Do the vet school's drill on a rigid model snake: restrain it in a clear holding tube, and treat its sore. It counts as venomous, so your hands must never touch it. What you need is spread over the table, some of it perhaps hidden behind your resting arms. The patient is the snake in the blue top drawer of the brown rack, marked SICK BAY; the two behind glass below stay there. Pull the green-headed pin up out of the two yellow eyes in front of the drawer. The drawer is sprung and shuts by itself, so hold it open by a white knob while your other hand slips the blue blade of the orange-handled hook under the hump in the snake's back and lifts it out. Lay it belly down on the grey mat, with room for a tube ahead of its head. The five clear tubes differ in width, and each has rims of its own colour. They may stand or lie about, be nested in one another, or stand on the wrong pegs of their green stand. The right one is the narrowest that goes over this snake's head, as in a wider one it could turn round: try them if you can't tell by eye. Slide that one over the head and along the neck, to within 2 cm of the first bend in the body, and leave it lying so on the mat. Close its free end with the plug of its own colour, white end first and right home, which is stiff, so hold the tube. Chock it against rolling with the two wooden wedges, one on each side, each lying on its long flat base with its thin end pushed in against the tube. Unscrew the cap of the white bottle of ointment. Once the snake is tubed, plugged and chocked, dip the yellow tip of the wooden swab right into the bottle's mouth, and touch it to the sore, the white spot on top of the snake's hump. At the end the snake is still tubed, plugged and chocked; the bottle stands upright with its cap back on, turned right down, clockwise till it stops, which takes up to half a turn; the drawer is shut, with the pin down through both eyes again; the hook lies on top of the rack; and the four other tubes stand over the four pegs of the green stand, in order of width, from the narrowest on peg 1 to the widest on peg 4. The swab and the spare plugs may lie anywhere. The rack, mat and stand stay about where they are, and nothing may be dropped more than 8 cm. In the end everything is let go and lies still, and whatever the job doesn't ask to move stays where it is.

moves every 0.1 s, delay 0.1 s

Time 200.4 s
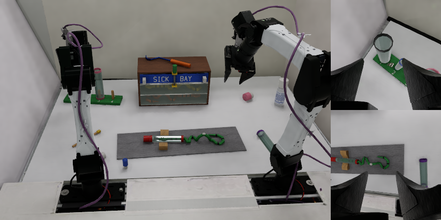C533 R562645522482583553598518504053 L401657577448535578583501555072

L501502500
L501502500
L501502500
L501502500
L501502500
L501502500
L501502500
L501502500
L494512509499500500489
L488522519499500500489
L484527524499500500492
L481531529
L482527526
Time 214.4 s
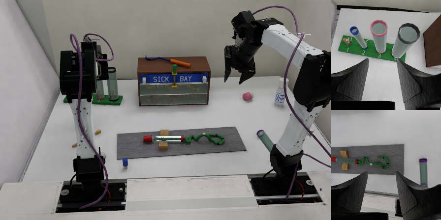C533 R562645522482583553598518504053 L431662567492538592600498510052

L461523521502505503500
L474523523501506503500
L480512524503505504500
L483495522506504504500
L485486520507503505500
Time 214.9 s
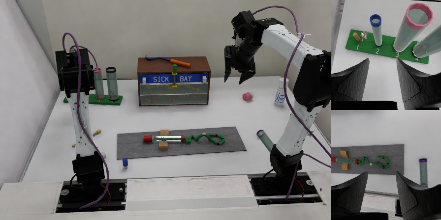C533 R562645522482583553598518504053 L415677570493541591600497509051

L489484515506502504500
L491486511504502504500
L493489508503501504500
L493490507502501504500
L492491507502501503500
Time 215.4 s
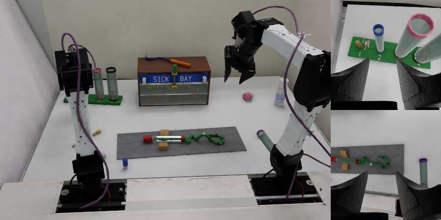C533 R562645522482583553598518504053 L414675573494538593600498507051

L492491507502500503500
L493493505502500503500
L496497502
hold
hold
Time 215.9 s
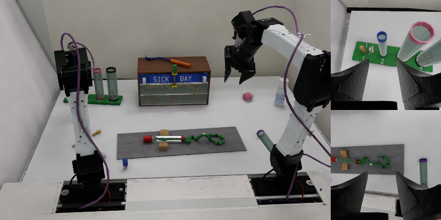C533 R562645522482583553598518504053 L412673574494535593600500507051

hold
hold
hold
hold
L499509509500500500487
L498518518500500500487
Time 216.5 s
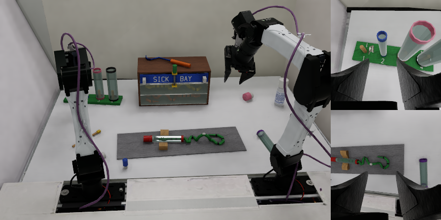C533 R562645522482583553598518504053 L412673574494535593600501506049

L498523523500500500490
L499524521
L501517518
L502509518
L502504517
